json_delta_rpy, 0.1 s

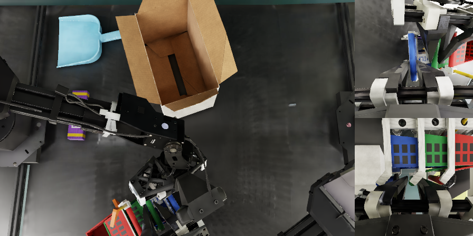R -200 77 129, 74 46 -50, -51 86 5, 15. L -159 48 127, -42 9 -90, -49 81 31, 9. Camera -165 8 802, 24 3 -97, 1 -100 -3

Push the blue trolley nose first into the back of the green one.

{"right": {"position": {"x": 0.4, "y": 0.6, "z": 0.6}, "rotation": {"roll": -0.3, "pitch": 0.8, "yaw": -0.1}, "grip": 0.38}, "left": {"grip": 0.00}}
